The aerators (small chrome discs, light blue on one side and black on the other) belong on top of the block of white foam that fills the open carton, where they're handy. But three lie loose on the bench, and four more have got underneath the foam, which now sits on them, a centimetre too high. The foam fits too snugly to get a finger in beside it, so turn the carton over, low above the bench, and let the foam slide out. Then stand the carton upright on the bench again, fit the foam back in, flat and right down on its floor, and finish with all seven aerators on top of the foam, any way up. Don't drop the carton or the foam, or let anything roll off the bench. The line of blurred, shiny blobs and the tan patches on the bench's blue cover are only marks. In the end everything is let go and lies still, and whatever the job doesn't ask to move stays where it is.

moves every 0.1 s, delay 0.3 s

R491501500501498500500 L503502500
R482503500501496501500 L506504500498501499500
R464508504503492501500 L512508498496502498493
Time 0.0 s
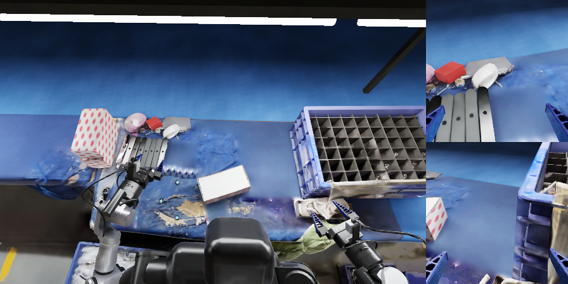C564 R612731295462528588592502539103e610682179 L432734346526530592596500473103e407737223

R451512507504489501500 L515510497495502498493
R440515513505488501500 L519513495493503497488
R435518517507487500500 L521515494492503496491
R431518521507487500492 L522517491491503495486
R433518525507487500492 L523518489491504495490
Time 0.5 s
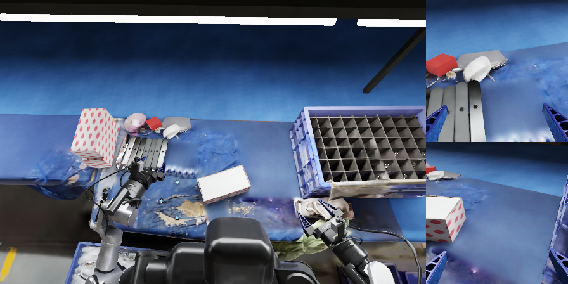C564 R596735297452524584587501550103e612687181 L436738345528535590596495472095e407738224

R434515527507486498490 L523519487489505495483
R436514529506487496494 L524520485488505495487
R438508530505486495491 L523520483488505494480
R441504530504485494494 L524521481487505494486
R450499530503484492491 L523521480486505494480
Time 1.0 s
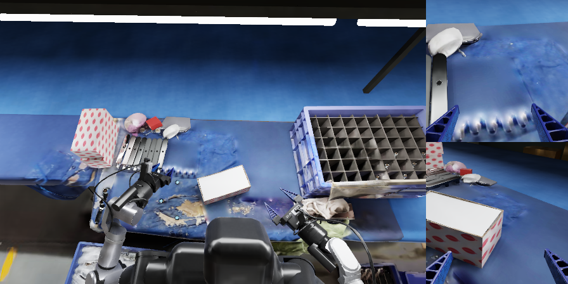C564 R563745309434516573573490568093e623703198 L448748340538547580593481468072e406738227

R457496529502484491494 L524520478486505493486
R465491529499481487491 L525521475485505493477
R469487529497478484494 L527522472483506493483
R483487528495475480494e485448576 L526521473484506493477
R493488529492472476500e477459572 L523519475485505493485
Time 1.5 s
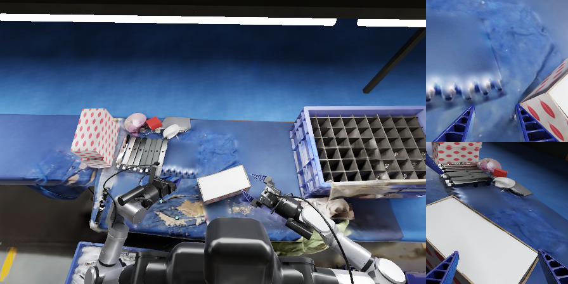C564 R536746323419523553550480584080e633703237 L460758329551559563586461467039e406737229

R515501529491471473500e471475567 L521517479487504494487
R531513528490471472500e465490564 L519515483490504495493
R541534523490476474500e462506557 L515513489493503496491
R543551518491480476500e458515550 L511512494496501498500
R528553511493487483500 L508509498
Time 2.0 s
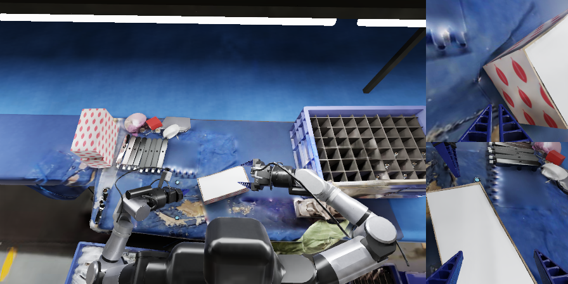C564 R531745332416552513504482598073e625690268 L473768317563565542577443472007e406738232

R513548505496491488500 L506507500
R506537501497494492500 L504504501
R505527500498497494500 L503503501
R503513501499499497500 L502502501
R500504500
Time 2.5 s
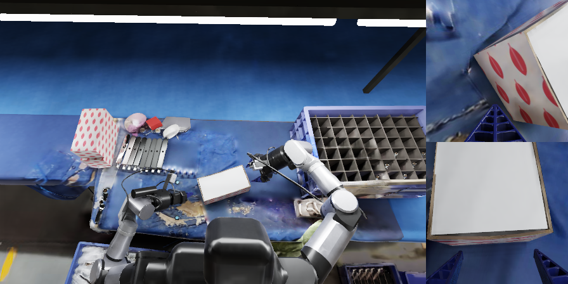C564 R545769337438577483471498596073e608696288 L477773315566565537575439474000e408740232

hold
hold
hold
hold
hold
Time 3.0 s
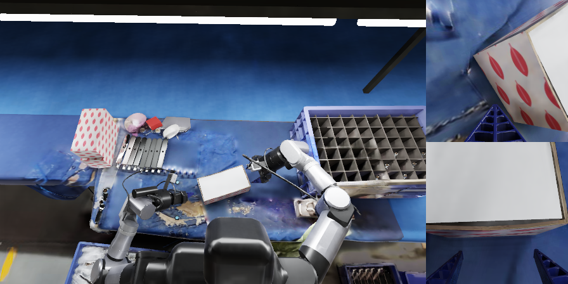C564 R546774338441579481469500595073e605698290 L478774315566565537575439474000e409740233

R499498498 L506498500
R498497496 L511497500
R498496496 L515495499
R497496496501499500500 L515495499
R494497497 L513497500
R492499498 L511499502
R493500498 L508499502
R494500498e499493502 L506499501
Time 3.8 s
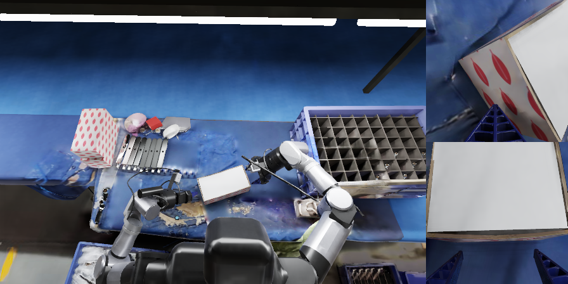C564 R544772336441579481469500595073e606697289 L483772316566565537575439474000e410742235

R496499499e499492502 L504499500
R495498498 L505497500
R490491494500501500500 L501490499499502499500
R486484491500502501500 L497484498500504499500
R477477480500510504500 L486477503501511498500
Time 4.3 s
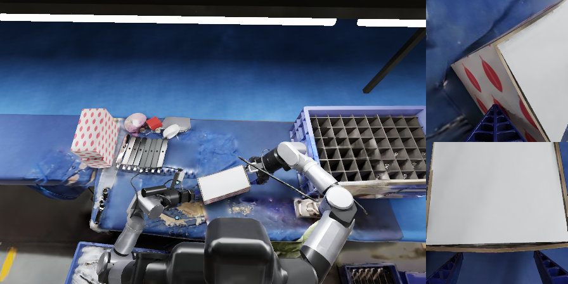C564 R543772335442579481469500595073e607694289 L486772317565566537576440474000e411742238

R472474468499518507500 L478474506500518498500
R466478455499521514500 L475476514500522498500
R465484451500525519500 L477481516500525498500
R466489455492523521500 L484486514490514496500
R468491460485519523500 L490491509480503496500
